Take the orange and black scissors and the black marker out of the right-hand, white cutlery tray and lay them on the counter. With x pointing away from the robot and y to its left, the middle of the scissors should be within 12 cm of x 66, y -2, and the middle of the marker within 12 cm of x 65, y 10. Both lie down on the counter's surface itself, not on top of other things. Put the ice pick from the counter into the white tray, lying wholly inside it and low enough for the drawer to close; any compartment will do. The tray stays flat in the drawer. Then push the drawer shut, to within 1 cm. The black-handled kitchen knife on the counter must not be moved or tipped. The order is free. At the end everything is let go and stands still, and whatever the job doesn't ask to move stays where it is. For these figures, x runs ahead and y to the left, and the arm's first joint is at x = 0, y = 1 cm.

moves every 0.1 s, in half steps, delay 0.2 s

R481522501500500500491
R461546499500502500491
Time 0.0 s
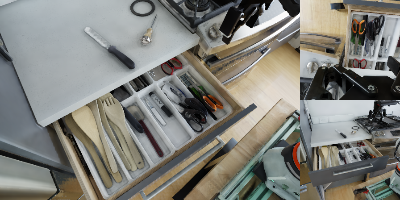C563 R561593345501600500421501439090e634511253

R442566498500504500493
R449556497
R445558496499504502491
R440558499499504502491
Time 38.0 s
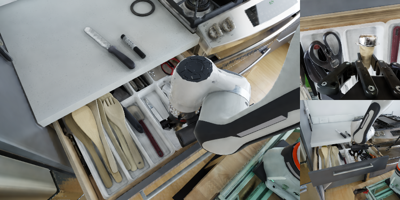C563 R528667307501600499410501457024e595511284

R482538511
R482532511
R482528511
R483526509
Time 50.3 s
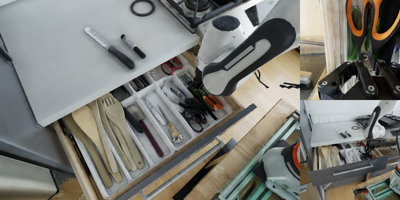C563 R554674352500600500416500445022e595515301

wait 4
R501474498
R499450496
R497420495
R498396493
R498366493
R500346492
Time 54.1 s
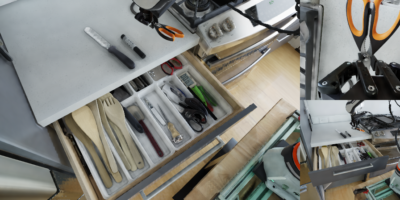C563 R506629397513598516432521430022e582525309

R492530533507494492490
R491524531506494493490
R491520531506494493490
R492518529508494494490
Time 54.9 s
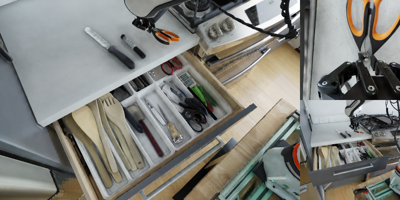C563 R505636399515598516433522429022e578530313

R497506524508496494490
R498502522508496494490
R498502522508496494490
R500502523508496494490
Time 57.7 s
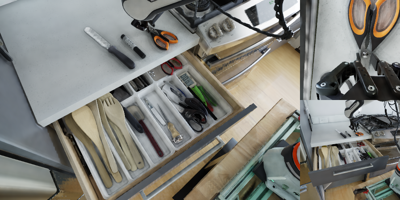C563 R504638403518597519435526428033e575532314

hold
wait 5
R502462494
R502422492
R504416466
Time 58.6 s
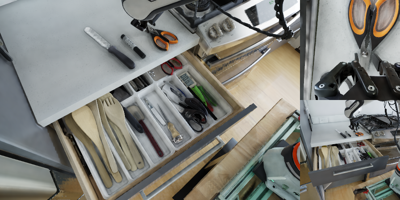C563 R504637403518597519435526429036e576531313

R503426438499502504500
R504452422498502506500
R511484407496504507500
R515504400496504507500
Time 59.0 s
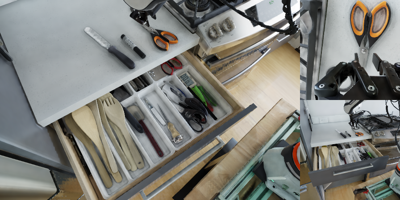C563 R504625397517596520434527429036e579526309

R515514398495504509500
R509514421497504510500
R507514421497504510500
R505512418499504512500
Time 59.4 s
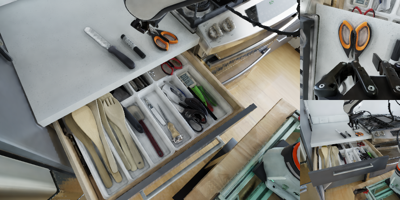C563 R507626383518597519433526430036e584520303

R504514407499504512500
R504510424497504512500
R504508422497504512500
R503508418496504513500
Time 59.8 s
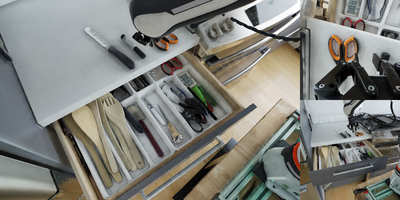C563 R508628372516597518432524431036e588516297

R504510409496506513500
R501508425497504512500
R500506421499504512500
R499506418498506514500
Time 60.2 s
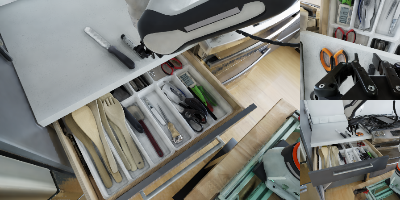C563 R510629360515597517430523432036e592513292

R500510408496506513500
R499506425497506512500
R500506423497504512500
R500506421496506513500
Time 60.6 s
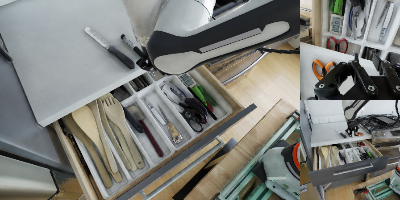C563 R511631348513598517428521434036e596511287

R499508410496506513500
R499504427497506512500
R498504422497504512500
R496504420496506513500
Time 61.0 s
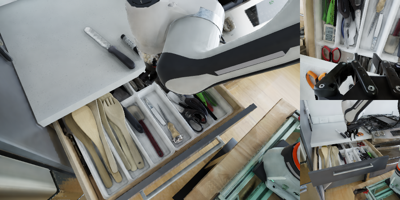C563 R513633336511598517427519435036e600509283

R497506410496506513500
R497504426496506513500
R497504424497506512500
R496504420496506513500
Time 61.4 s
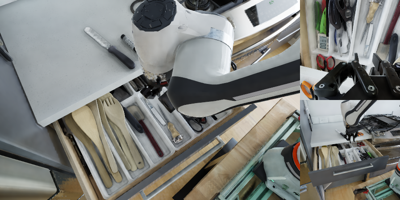C563 R514634324508598516425517436036e604508279

R495506409496506513500
R495502426495504511500
R495502424495504511500
R494502421494506513500
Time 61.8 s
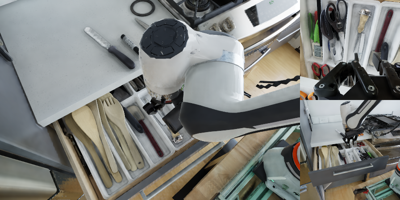C563 R516636312506599516423515437036e608508275

R495504409496506513500
R493502425497506512500
R494502421497506512500
R493502419495506511500
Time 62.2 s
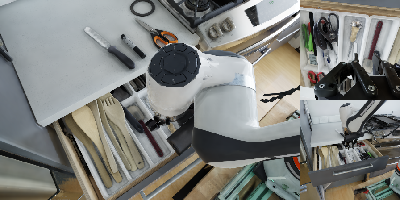C563 R517638301504599515422513439036e611507272

R493504408494506513500
R493502425495506511500
R494502421495506511500
R493502417495506511500
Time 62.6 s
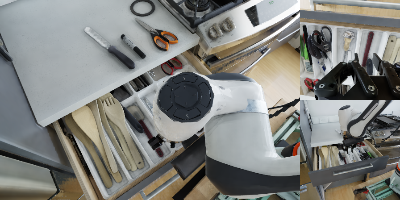C563 R519639289502599515421511440036e614507269

R492502406494506513500
R490500422495506511500
R492502421495506511500
R491502416495506511500
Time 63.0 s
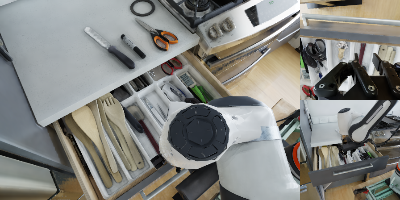C563 R520641278500599515419509442036e616507266

R493504404495506511500
R491502418493504510500
R491510418493506510500
R491518418493506510500
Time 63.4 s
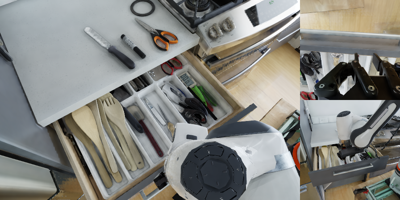C563 R521642266498599515418507443036e617507265

R492528408492508512500
R490524422493506510500
R487546438492504506500
R484566454493502504500
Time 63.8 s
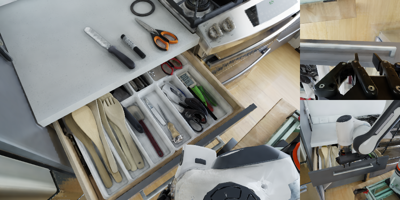C563 R523645256494599515416503445036e616508263

R480582461493502502500
R480574467491502502500
R477572472489502501500
R474562476489500501500
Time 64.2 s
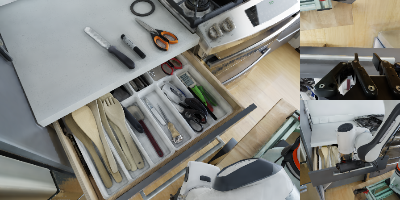C563 R524653253493598517416503446036e610508264

R471554479489500501500
R469546476489502501500
R467538476489502501500
R465532477491502502500
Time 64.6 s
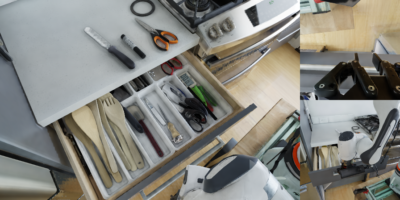C563 R525662252493598516416503445036e598510269

R466526482491502504500
R466524482491502504500
R468524482491502502500
R470524483491502502500
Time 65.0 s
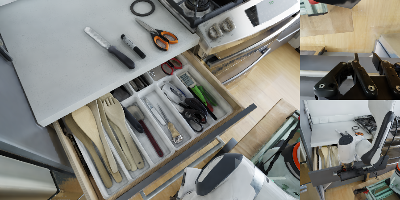C563 R525666251493598516416503445036e593511272

R470520481491502502500
R471514479491502502500
R471508479491502502500
R470504481491500504500
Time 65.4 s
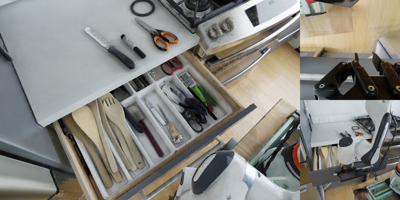C563 R525669252494599515416503446036e589512274

R470502481493500504500
R472502483493500504500
R477504485495500503500
R484504489
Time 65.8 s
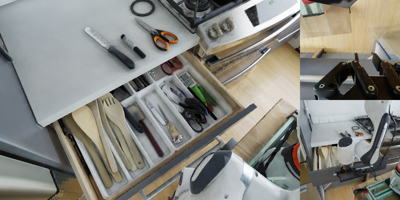C563 R523669251493599514416502446036e588513275

R492504493
R497502497
hold
hold
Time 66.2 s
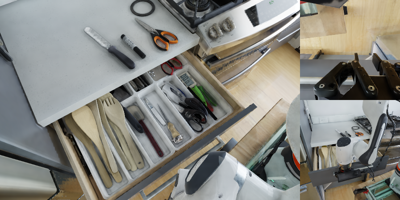C563 R521670249493599512416500446036e585514276

R501496502
R501496502
R501496502
R501496502
R501496502
R501496502
R501496502
R501496502
R501498502
hold
R504500501
R504500501
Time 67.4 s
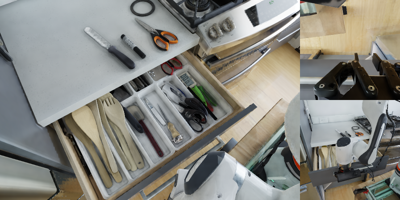C563 R521669249492599512416500446036e585514276

R504500501
R504500501
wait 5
R492500512
R484500525
R481500530
R478500531
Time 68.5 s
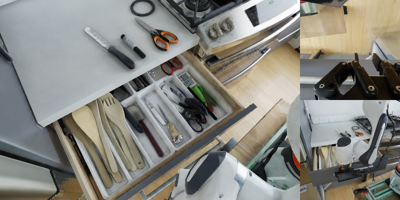C563 R521669250492599512416500446036e586514276

R477502529
R475502528
R476502526
R474502526
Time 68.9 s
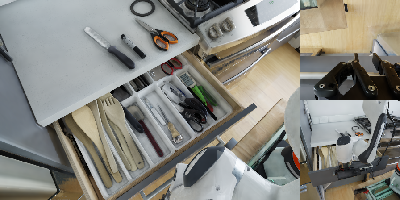C563 R519669254492599513415500447036e586514276

R470504531
R466504538502496501500
R455506554503498503500
R446506572507498504500
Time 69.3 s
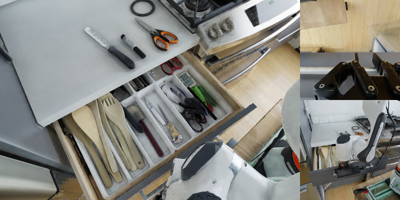C563 R518669256492599513415500447036e585514277

R432506589510500507500
R425504601512502508500
R438504584511504505500
R435504585511504505500
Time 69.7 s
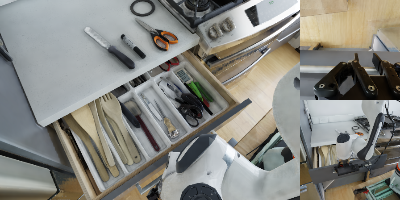C563 R513669264488598517417500445036e584514279

R435506587513504506500
R439508580513502506500
R435508587515502506500
R431508594515502506500
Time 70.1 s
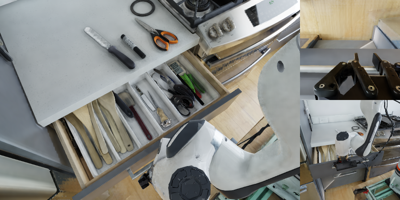C563 R506668274485596522416499445036e582516282

R434508589515502506500
R430508596515502506500
R428508602517504507500
R433508593517504507500
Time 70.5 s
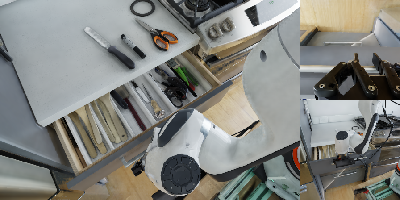C563 R500668284481594527416499445036e579518284

R431508599517504507500
R428508602519502508500
R433508593517502507500
R431508599517502507500
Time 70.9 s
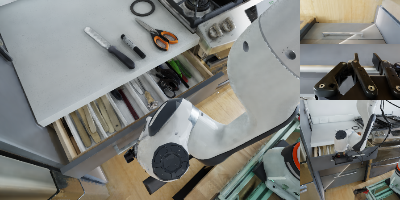C563 R493668295477592532416499445036e576520287

R428508602519502508500
R435506595517502507500
R431506601513502504500
R430508604510502503500
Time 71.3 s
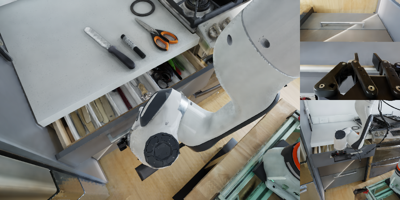C563 R486668305474589538416499445036e573523290

R434508597508502502500
R430508603508500500500
R433508601506498500500
R444508586
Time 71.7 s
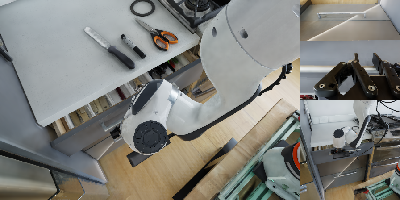C563 R479668315473587541415499447036e570526293

R448508578
R453508569
R459510563
R467512549
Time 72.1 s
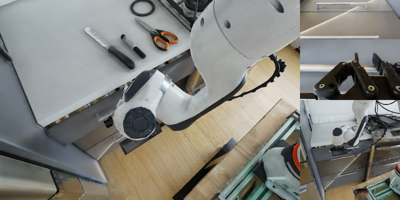C563 R473668324472586543416500446036e568528296

R471512543
R474512540
R474514538
R474514538
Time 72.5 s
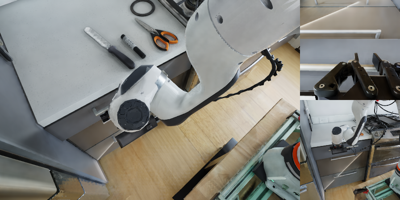C563 R471668328473586543416500446036e567530297

R474514540
R474514540
R474514540
R477514535
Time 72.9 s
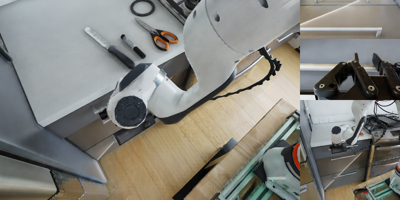C563 R469668330473586543416500446036e566531298

R480514532
R482514526
R485514523
R485514523
